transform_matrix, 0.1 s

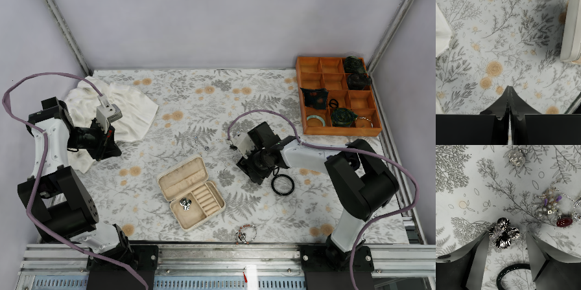R 272 -94 17, 24 35 -91, 82 -57 0, 48. L 277 326 167, 35 -62 -70, -75 -63 18, 0. Camera -180 10 971, 51 2 -86, 1 -100 -2
right matrix: 0.520 0.819 0.243 0.272 0.742 -0.574 0.348 -0.094 0.424 0.000 -0.905 0.017; gripper: 0.048
left matrix: 0.560 -0.751 0.350 0.277 -0.463 -0.634 -0.620 0.326 0.688 0.185 -0.702 0.167; gripper: 0.000

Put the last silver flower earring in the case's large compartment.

right matrix: 0.524 0.819 0.233 0.270 0.742 -0.573 0.347 -0.093 0.418 -0.009 -0.908 0.014; gripper: 0.035
left matrix: 0.559 -0.751 0.350 0.277 -0.463 -0.634 -0.620 0.326 0.688 0.185 -0.702 0.167
